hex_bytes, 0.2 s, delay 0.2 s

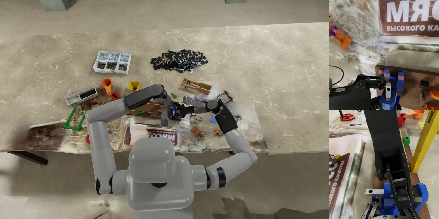R 55 1095 577, -87 49 11, 13 0 99, 27. L 51 1051 590, 35 91 21, -94 33 12, 40. Camera 1145, -1 88 48, 100 1 0

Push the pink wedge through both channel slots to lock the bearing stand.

7FE7F77DB8007FE7FF9D280280B7388008008006FF
